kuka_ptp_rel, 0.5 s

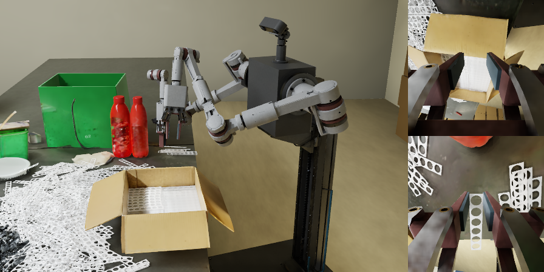R joints 144 -64 -107 -102 63 128 80, 437 -275 68, 13 26 -96, -59 -75 -28, 20. L joints -157 -111 149 -83 -41 140 21, 486 76 234, 18 31 -93, -98 15 -14, 34. Camera 941 1678 839, -32 -88 -34, -94 34 0

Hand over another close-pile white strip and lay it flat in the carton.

R: PTP_REL {A1 4.98, A2 -20.29, A3 3.63, A4 9.53, A5 -16.23, A6 -0.65, A7 27.78}
R: GRIP(17.8)
L: GRIP(34.8)
